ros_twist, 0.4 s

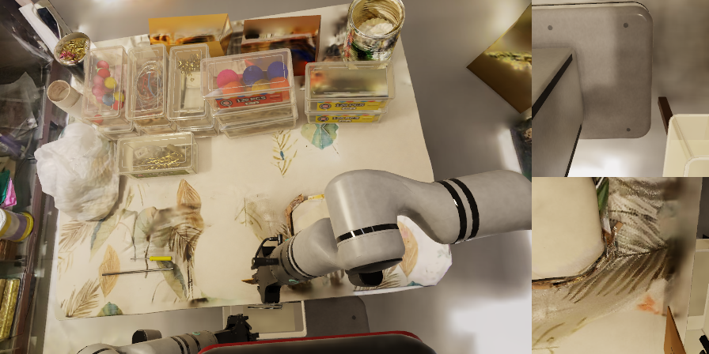R 161 61 99, -11 44 -89, -99 2 13, 1. L 54 97 -18, -3 -44 -90, 100 -2 -3, 2. Camera 156 -19 715, 28 8 -96, -9 -99 -11

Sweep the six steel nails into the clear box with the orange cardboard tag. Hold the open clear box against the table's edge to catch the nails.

right_twist: {linear: {x: 0.021, y: -0.023, z: 0.011}, angular: {x: 0.00, y: -0.02, z: 0.00}}
right_gripper: {position: 0.000}
left_twist: {linear: {x: 0.000, y: 0.000, z: 0.000}, angular: {x: 0.00, y: 0.00, z: 0.00}}
left_gripper: {position: 0.000}
